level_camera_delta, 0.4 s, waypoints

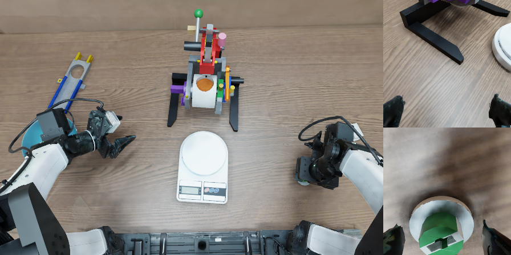R 339 769 125, 0 100 -2, 97 0 -26, 57. L -203 680 253, 70 50 51, 59 -1 -81, 69. Camera 792, -1 94 35, 100 1 0

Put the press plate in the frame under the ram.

R499500501501500500460 L500500500500500500501
